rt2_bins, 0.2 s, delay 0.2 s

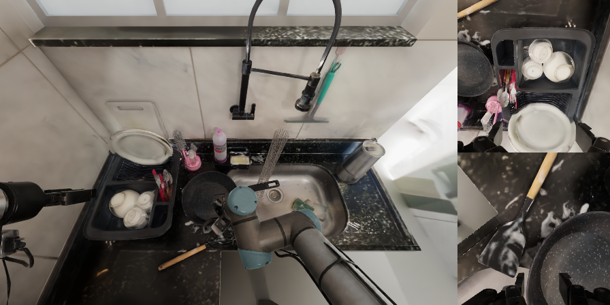R 397 -16 118, 12 17 -98, 62 75 21, 45. L 375 365 428, 48 -1 -87, -1 100 -2, 88. Camera 199 -33 866, 57 0 -82, 0 -100 0

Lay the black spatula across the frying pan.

0 105 151 118 124 135 110 123 128 128 128 128 128 128 0
